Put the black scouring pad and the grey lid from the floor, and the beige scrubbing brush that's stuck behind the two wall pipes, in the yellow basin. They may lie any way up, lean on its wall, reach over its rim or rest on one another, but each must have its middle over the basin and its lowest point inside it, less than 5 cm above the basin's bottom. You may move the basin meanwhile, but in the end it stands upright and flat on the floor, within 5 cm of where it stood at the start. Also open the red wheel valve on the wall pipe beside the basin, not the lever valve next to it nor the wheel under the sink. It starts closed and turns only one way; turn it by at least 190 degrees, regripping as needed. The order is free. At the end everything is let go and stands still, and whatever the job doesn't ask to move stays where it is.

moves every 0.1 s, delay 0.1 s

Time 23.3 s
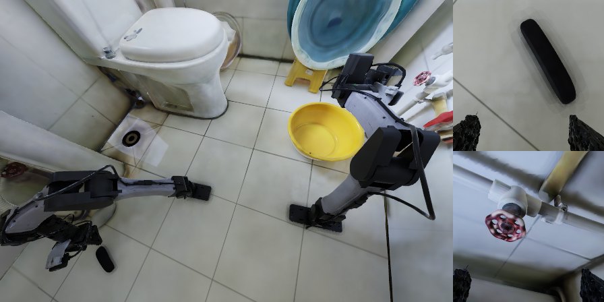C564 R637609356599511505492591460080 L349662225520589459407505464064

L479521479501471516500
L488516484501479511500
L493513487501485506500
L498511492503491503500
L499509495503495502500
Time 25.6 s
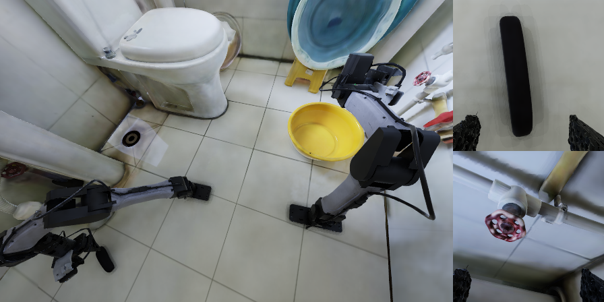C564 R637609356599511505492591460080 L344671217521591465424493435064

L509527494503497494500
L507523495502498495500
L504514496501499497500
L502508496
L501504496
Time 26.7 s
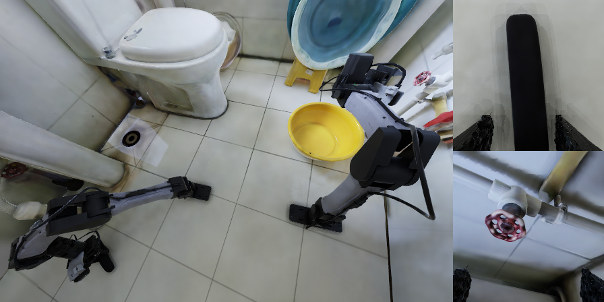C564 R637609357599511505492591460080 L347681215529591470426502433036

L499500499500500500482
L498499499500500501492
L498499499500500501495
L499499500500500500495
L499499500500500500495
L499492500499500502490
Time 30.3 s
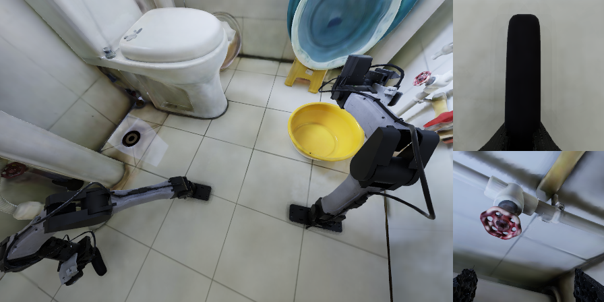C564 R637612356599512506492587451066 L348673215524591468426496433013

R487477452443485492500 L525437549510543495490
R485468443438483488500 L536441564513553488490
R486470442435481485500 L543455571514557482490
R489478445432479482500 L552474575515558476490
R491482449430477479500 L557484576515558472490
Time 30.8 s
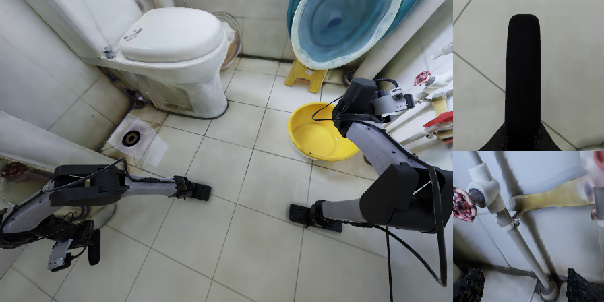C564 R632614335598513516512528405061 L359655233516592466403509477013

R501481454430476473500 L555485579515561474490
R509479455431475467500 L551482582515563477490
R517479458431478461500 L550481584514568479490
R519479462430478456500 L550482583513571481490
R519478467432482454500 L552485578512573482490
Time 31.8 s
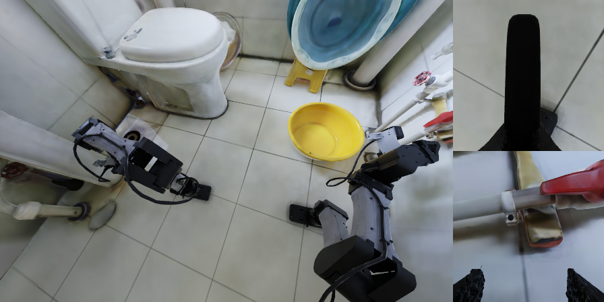C564 R644620301592502539508401487061 L393643295490595472506529596013

R498474495492497484500 L562494538506576491490
R498477493499500489500 L562494533506575492490
R497477494503500492500 L562493530508575494490
R497476494505500492500 L562493529509575495490
R498475494505500492500 L566490527511575495490
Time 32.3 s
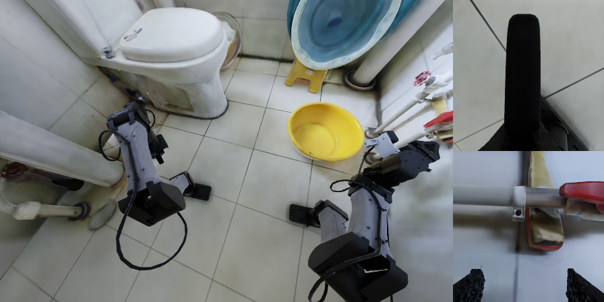C564 R644621301591502542500400504061 L415639313477597501586520547013

R498476494505500493500 L568487527512575495490
R498476494506500493500 L574481526514574495490
R497476495506500493500 L579474527516573494490
R498478496505500494500 L586464527520568491490
R499483498504500495500 L590458525521563488490
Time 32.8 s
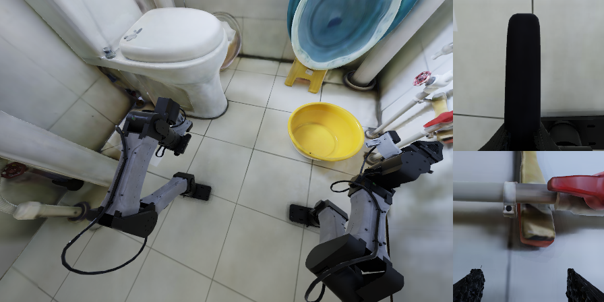C564 R644618300591498542497400502061 L441634321494596528588518456013

R500489499503500497500 L593455522519555486490
R500492500 L595456520517549485490
R500494500 L597457518514541484490
R500496500 L599457515513536482490
R500497500 L600458513511530481490
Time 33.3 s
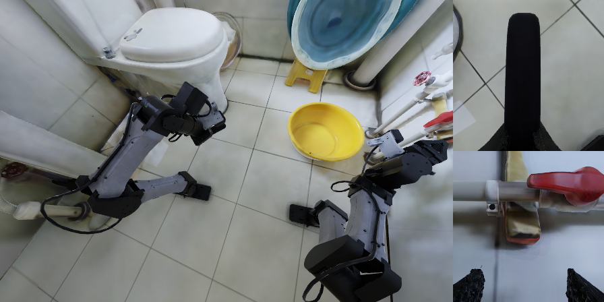C564 R644615299591494542494400499061 L474621328525590536546521414013

R500497500 L601459512510525480490
R500497500 L602463510508521479490
R500497500 L603467510506518479490
R500497500 L603474510505515480490
R500497500 L604477510504512480490
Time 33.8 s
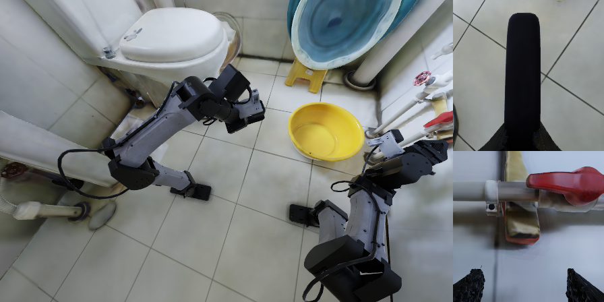C564 R644615299591494542494400499061 L509615333544584531523523405013

L603484510502509479490
L602488511501507479490
L600496513499505479490
L599500513499503480490
L596509514498502480490
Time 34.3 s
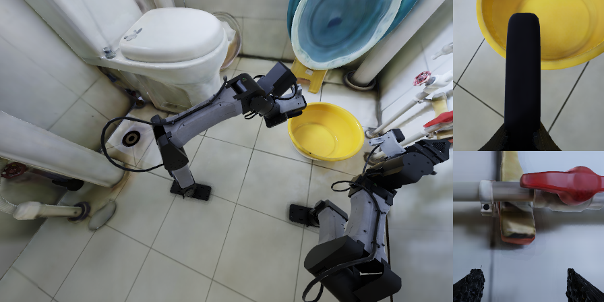C564 R644614299591493542493400498061 L544621339555579528519521404013

L594514514497501480490
L587522515497499481490
L584525516496498481490
L573527515496498482490
L565525514497498483490
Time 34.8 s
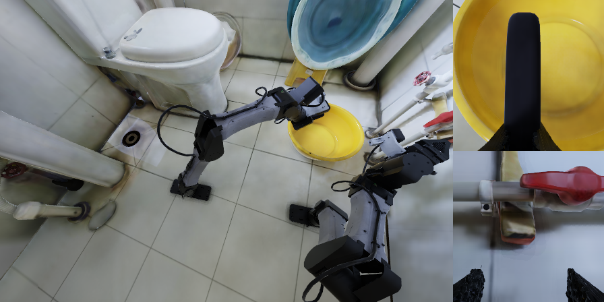C564 R644614299591493542493400498061 L573640347560576527525514404013

L555521512497498484490
L551517511498498484490
L546516511498498484490
L542519511498498485490
L537519510498499486490
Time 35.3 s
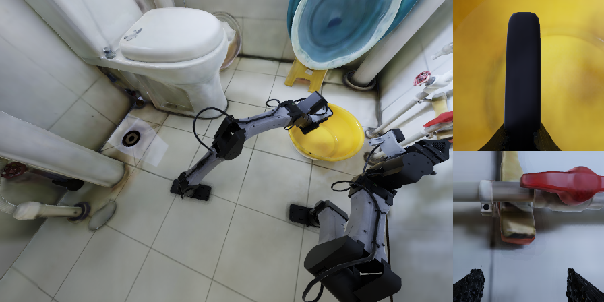C564 R644614299591493542493400498061 L587658353562574528532508406013

L534516510498499487490
L529511509498499488490
L528506508499500487490
L525505507499500488490
L524507508499500488490
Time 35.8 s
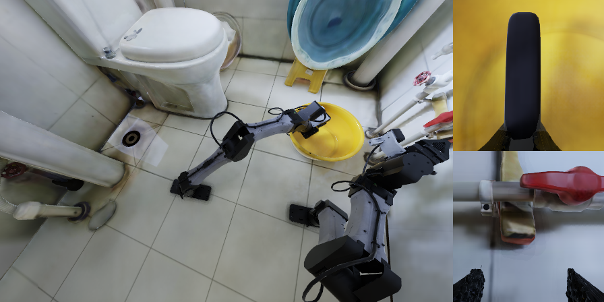C564 R644614299591493542493400498061 L593672356563573528537504407013

L519503506499501490490
L514499503500502493490
L512491502500503493490
L513487503501503492490
L512488502501503493490
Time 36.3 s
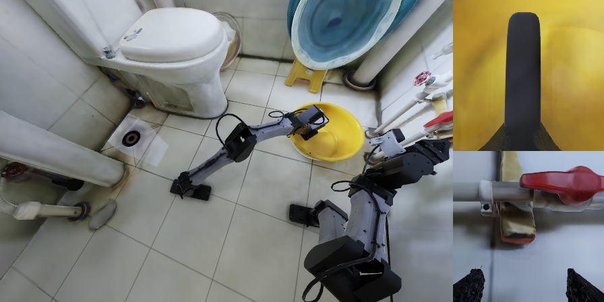C564 R644614299591493542493400498061 L594677356563573528538502408013

L512489502500503493490
L512489502500503493490
L511490502500503493490
L509494501500503494490
L507496502500502496490
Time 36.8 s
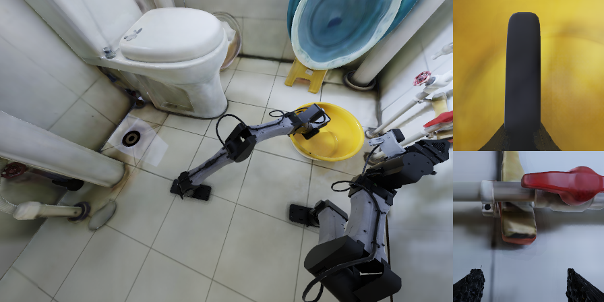C564 R644614299591494542494400499061 L596675357565571527537501407013

L505498502501501497490
L503499501
hold
hold
hold
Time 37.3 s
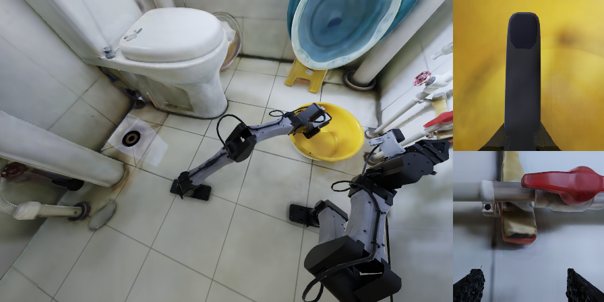C564 R644614299591494542494400499061 L598674357568568527536500407013

L498501499
L498501499
L498501499
hold
L499498499
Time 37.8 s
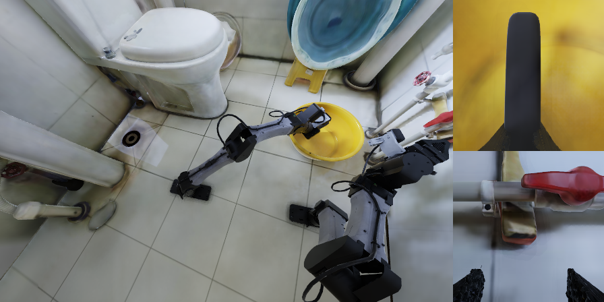C564 R644614299591494542494400499061 L598675357568568526536500407013

L499498499
L500496500
L501492500
L501491501
L502491501
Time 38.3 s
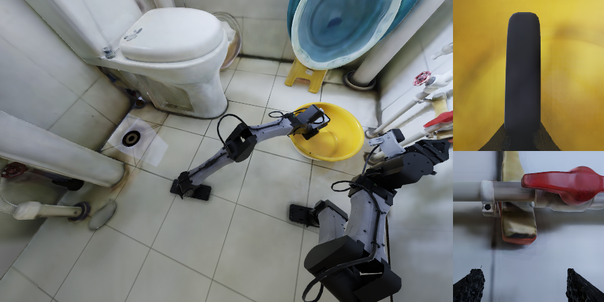C564 R644614299591494542494400499061 L597676357567570526536500407013

L502491500501500499538
L501492500501500499538
L502491500500500499526
L502492500
L501492500
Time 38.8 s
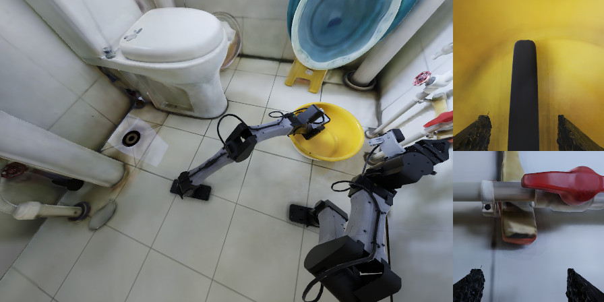C564 R644614299591494542494400499061 L597675357568569526536500407049

hold
L497491503503496502500
L496478508508492502500
L498458508517484501500
L501442506525477500500
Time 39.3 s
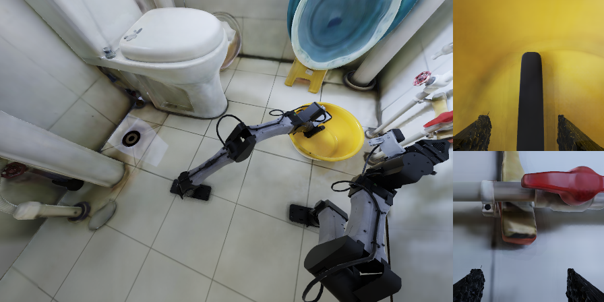C564 R644614299591494542494400499061 L597672359566568531540504408049

L498427492529474499500
L493416482530472498500
L469420482523474502500
L448426488516475506500
L427447495502484511500
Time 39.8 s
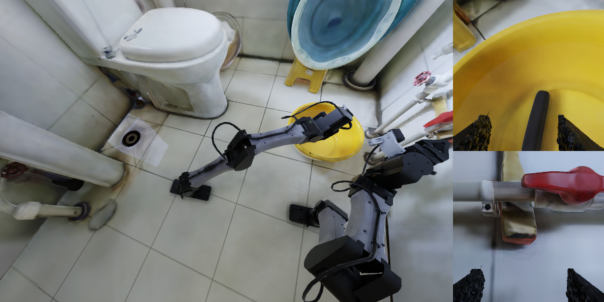C564 R644614299591494542494400499061 L598646350556553563557531424049

L416464501491491514500
L407487503484494517540
L406503504479495517540
L404518500476495518526
L405524494474495517506
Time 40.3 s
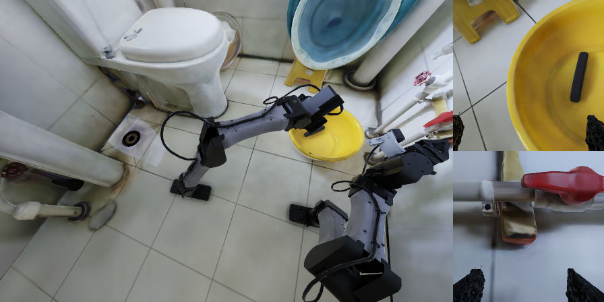C564 R644614299591494542494400499061 L566627350542565563560532427089

L405525487474494515500
L405522483474493513500
L405521480474491511500
L406520478474490510500
L407522474474487510500
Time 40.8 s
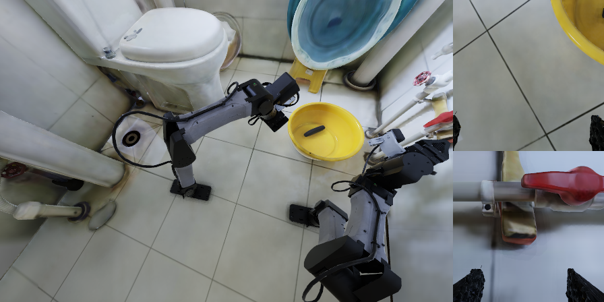C564 R644614299591494542494400499061 L530629349527585546562521424093

L407523471473486509500
L408525466474483508500
L408525464474481508500
L410525460474478507500
L411525458475476506500
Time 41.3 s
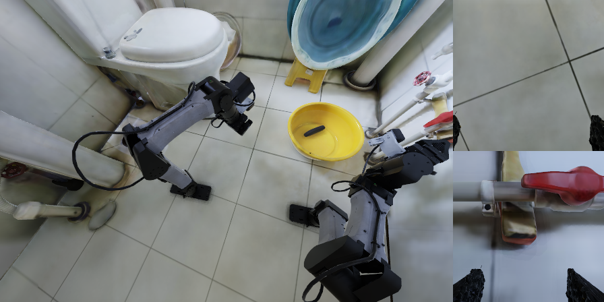C564 R644614299591494542494400499061 L494633342515595528575507435093

L412528455476472506500
L413528453477469506500
L411529454480464509500
L408530455483460512500
L408531454485456515500
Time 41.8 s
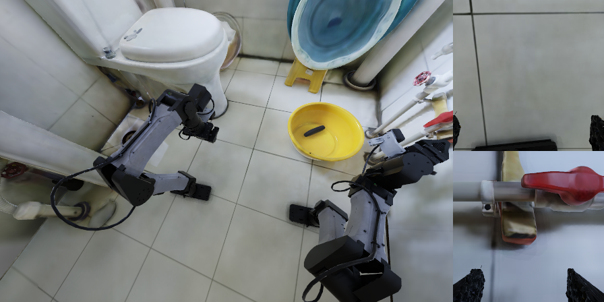C564 R644614299591494542494400499061 L459640331504599514595500469093

L409530453487452517500
L408527459491448520500
L407525464495445522500
L407521463497444525500
L407518463498443527500
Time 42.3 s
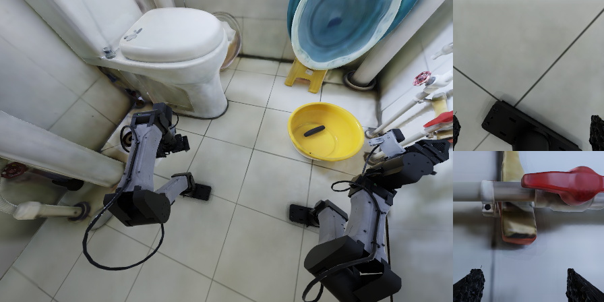C564 R644614299591494542494400499061 L423649318482598503591516538093

L408513460499443528500
L409510457500443529500
L411509452500445529500
L413509450500447528500
L415509447502450528500
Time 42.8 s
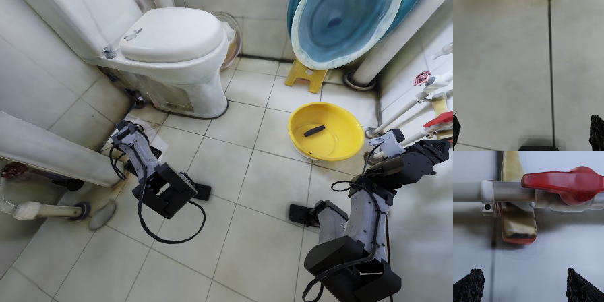C564 R644614299591494542494400499061 L389652302457589482531533589093

L417510446503453528500
L420513444506457528500
L422515445507460529500
L425520447511465528500
L426524451513470528500
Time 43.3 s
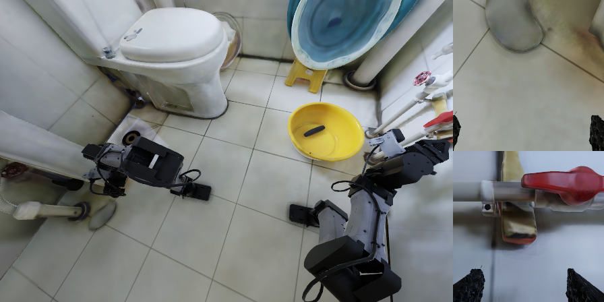C564 R644614299591494542494400499061 L358657280450577460466525591093

L434527454513476526500
L441528460513481525500
L454524470511487521500
L465522478510490517500
L476519486507493512500
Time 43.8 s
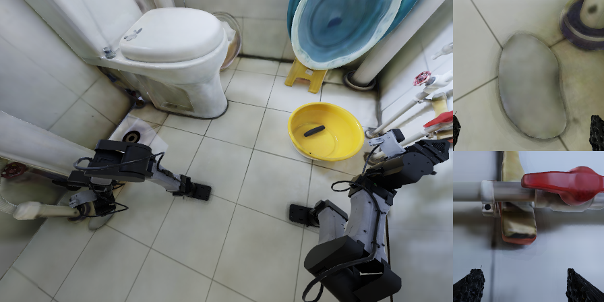C564 R644614299591494542494400499061 L337666263444569454438502579093

L484519489506495508500
L494517491503496502500
L503517492501496498500
L505515494501496497500
L504515495501497497500
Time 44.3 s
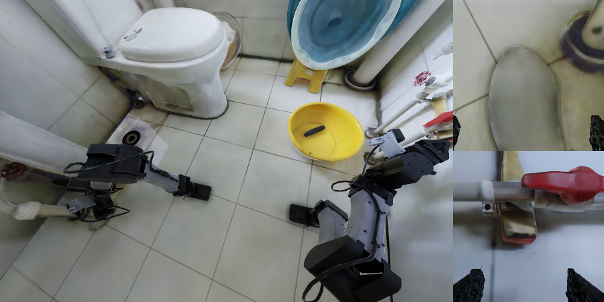C564 R644614299591494542494400499061 L333669259441566454436495576093

L504515496501497497500
L504515496501497497500
L504515496501497497500
L504515496501497497500
L504512496501497498500
L503506497
L502502498
L502502499
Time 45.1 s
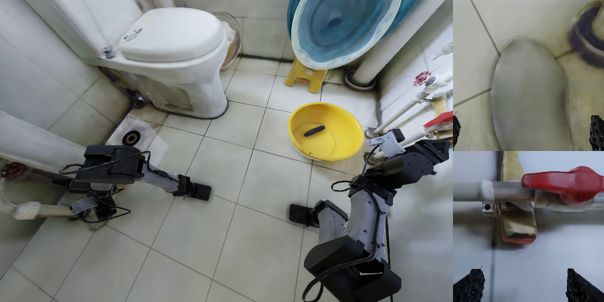C564 R644614299591494542494400499061 L334672259443568454434495575093

L501501499
L501502499
L501501499
L501501499
hold
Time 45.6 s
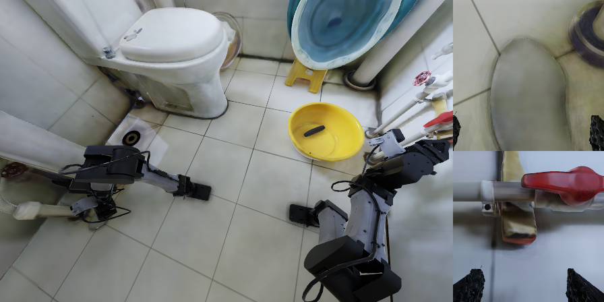C564 R644614299591494542494400499061 L334673259443568454434495575093

L502501499
L502501499
L502501499
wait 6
L494505498500499499500
L487510495500498498500
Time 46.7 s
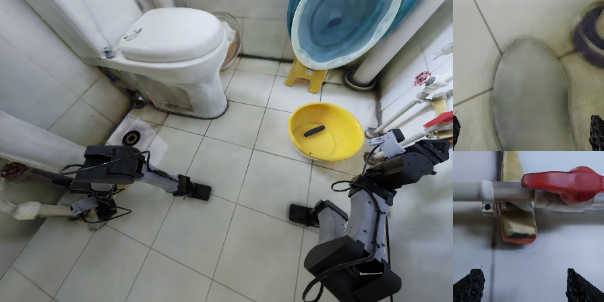C564 R644614299591494542494400499061 L334673258444568453433495574093

L483514493500498498500
L478509493500498499500
L480502494
L482498496
L487496498
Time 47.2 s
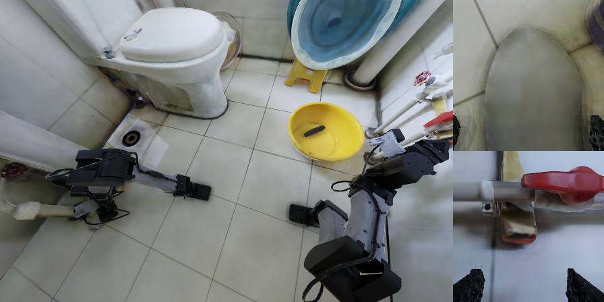C564 R644614299591494542494400499061 L331680256449571452432500573093

L488494499
L488492499
L489491499
L489492499
L490492499
L491494499
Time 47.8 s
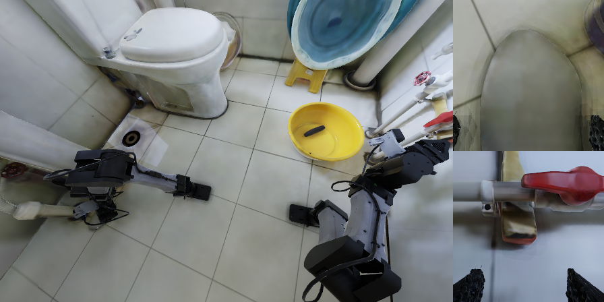C564 R644614299591494542494400499061 L330680256448571452431499573093

L495497500
hold
hold
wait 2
L500506500500499498500
L500512501500500497500
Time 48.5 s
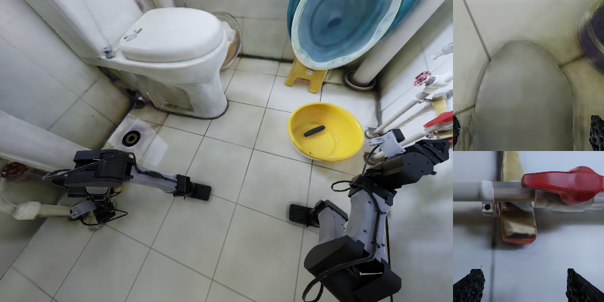C564 R644614299591494542494400499061 L328679256447570452431498573093

L501515501500500496500
L502516501500500495500
L501509501
L500503501
L502502502500500499471
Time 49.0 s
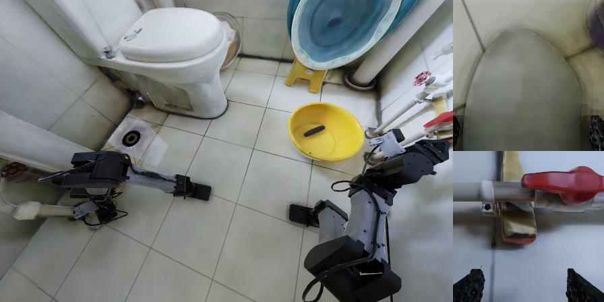C564 R644614299591494542494400499061 L328684255450572452431501572093

L503502502500500499471
L502502502500500499484
L502502502500500499484
L503502502501500499484
L502494502500500501490
L502487502500500502490
L502481501500500504490
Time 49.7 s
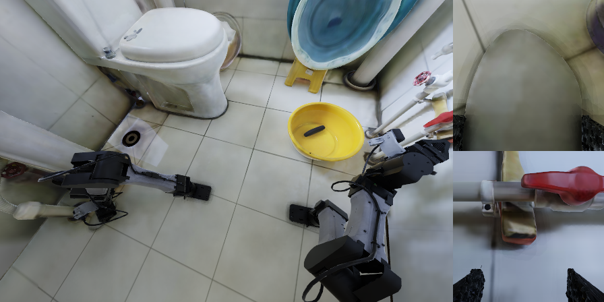C564 R644614299591494542494400499061 L327684255450572451431500572081

L502475500500500505490
L502474501500500505490
L503476502500501505490
L505485502
L506490501
L506493502
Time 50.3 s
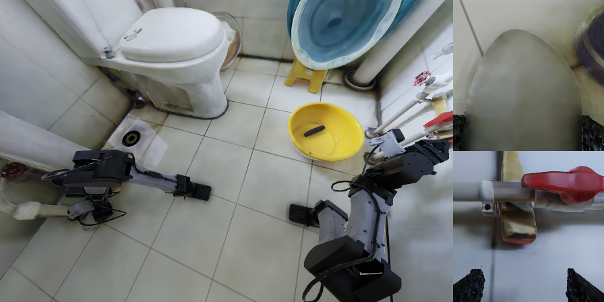C564 R644614299591494542494400499061 L326678255446569451431497572081

L505492502
L505492502
L505492502
L504493502
L502495502
L502500502
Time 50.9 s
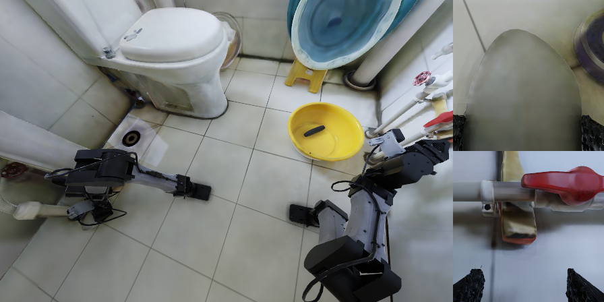C564 R644614299591494542494400499061 L327676255445568451431496572081

L502502502
L501502501
L500501501
hold
L499500502
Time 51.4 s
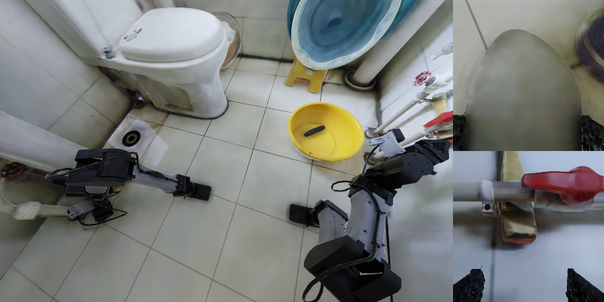C564 R644614299591494542494400499061 L328676255446568451431496572081

hold
L505484503501503500490
L511467505501506500490
L532456511501511493490
L550456516501514486490
L569474524501518476490
L580493532501521468490
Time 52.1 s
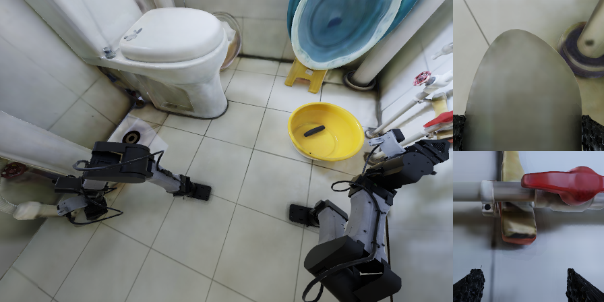C564 R644614299591494542494400499061 L336659259441569457438496578081

L587511542501525462490
L590518550501528458490
L591519556499533457490
L591518556498535456490
L590513555495540456490
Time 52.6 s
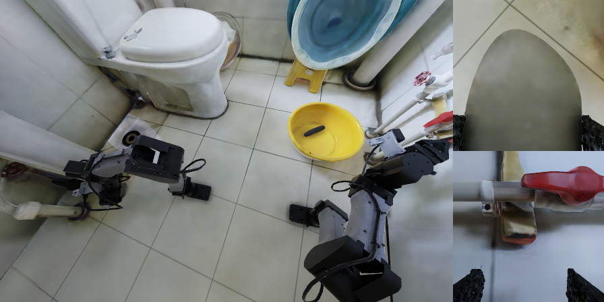C564 R644614299591494542494400499061 L364655276459587474469514594081

L590509553492544456490
L588498550488550459490
L585489548486554463490
L584482542484558468490
L583480536482561472490
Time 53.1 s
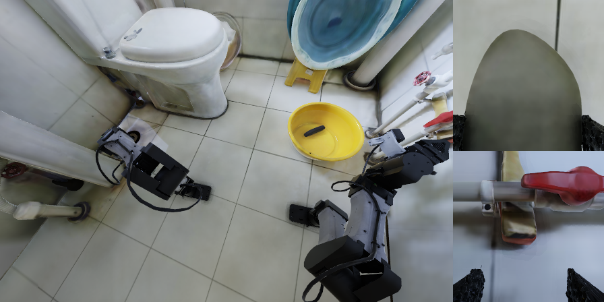C564 R644614299591494542494400499061 L395657302485597481543523587081

L584479528485562479490
L583478523489562484490
L584475520502561487490
L585472520514559488490
L586466516523555484490
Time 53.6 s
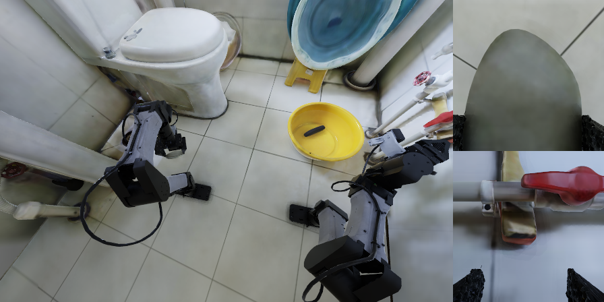C564 R644614299591494542494400499061 L428650320487599489598515515081

L587463514526552481490
L585460516526545479490
L586457519525541478490
L585452522523534478490
L586448523521530477490
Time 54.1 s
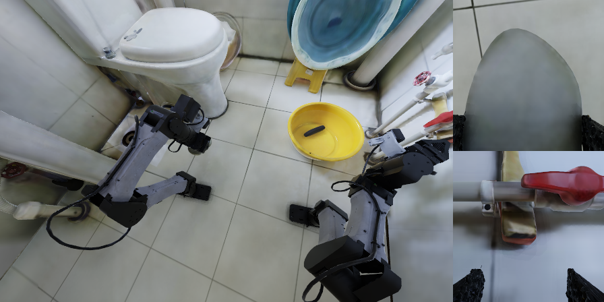C564 R644614299591494542494400499061 L460636324513596525587500451081

L587447525519526478490
L588448525517523480490
L591452526515520482490
L592454527514518482490
L594459527512515483490
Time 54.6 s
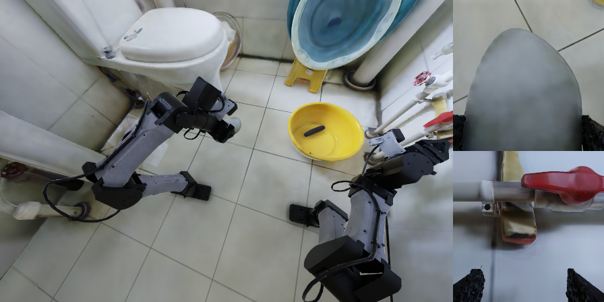C564 R644614299591494542494400499061 L491619331543584534566496425081

L595462527512514484490
L599470526511512485490
L599477526510511486490
L599487524509509487490
L599492524509508488490
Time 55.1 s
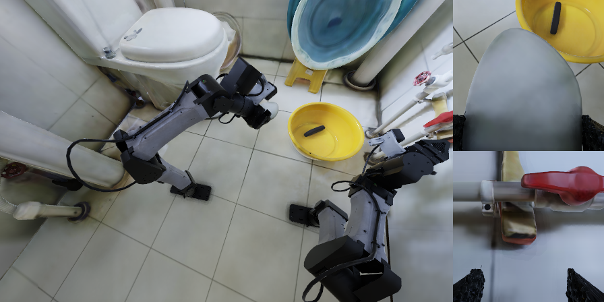C564 R644614299591494542494400499061 L524611339558574533552496415081

L599502522509507488490
L599508520508506489490
L595518519508504490490
L593524518507503490490
L587534516507502491490
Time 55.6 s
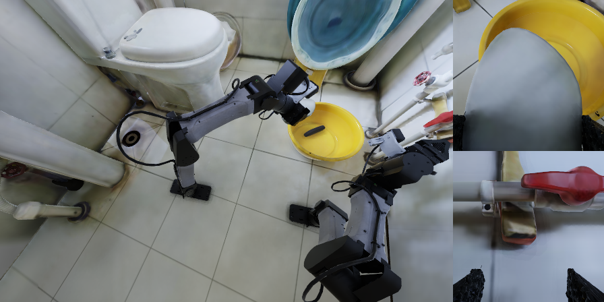C564 R644614299591494542494400499061 L559619344567569529543497410081

L584541515506502492490
L576546512506501492490
L570547509505501493490
L558544507505500493490
L551539506504500493490
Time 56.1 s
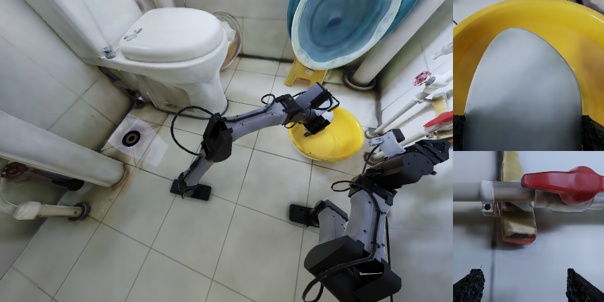C564 R644614299591494542494400499061 L585640346569567528539498408081

L544538505504499493490
L542538505504499493490
L537539503503499494490
L534539501503499495490
L529535500503499495490
